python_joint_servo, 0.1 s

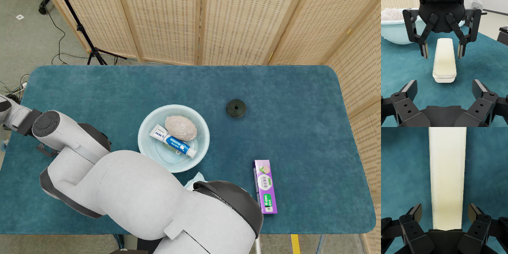R joints 45 49 11 -83 -12 132 127, 424 338 47, 2 1 -100, -93 36 -1, 72. L joints 43 55 -7 -83 -25 78 111, 457 437 53, -32 -85 -41, -93 36 0, 85. Camera 240 -12 856, 36 2 -93, 6 -100 0
right.servo_j([0.788, 0.850, 0.199, -1.450, -0.209, 2.298, 2.213])
right.gripper.move(0.072)
left.servo_j([0.749, 0.957, -0.125, -1.444, -0.437, 1.367, 1.932])
left.gripper.move(0.085)

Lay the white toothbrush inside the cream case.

right.servo_j([0.738, 0.690, 0.222, -1.565, -0.182, 2.234, 2.178])
